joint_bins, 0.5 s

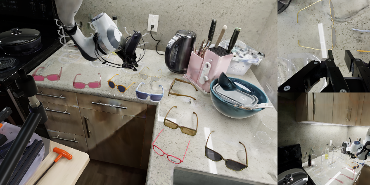R joints -10 50 -20 -101 -38 179 -65, 675 -331 89, 36 -42 -83, -92 1 -40, 27. Camera -165 -603 613, 75 22 -63, 32 -95 5

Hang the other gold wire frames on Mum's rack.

126 130 129 130 125 128 130 76
